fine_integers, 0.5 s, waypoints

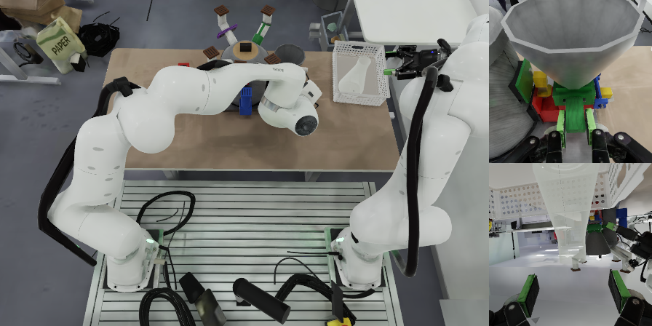R 612 -514 177, 23 91 -35, -97 25 1, 80. L 560 -158 104, 86 3 -51, 4 -100 1, 23. Camera -192 25 1009, 43 -2 -91, 0 -100 2
61215,-51389,17652,-12404,16132,8661,8039,55984,-15772,10372,-27167,-629,-15550,2268

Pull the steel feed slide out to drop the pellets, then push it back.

61212,-51411,17654,-12406,16130,8657,7959,55985,-15731,10358,-27145,-611,-15548,4635
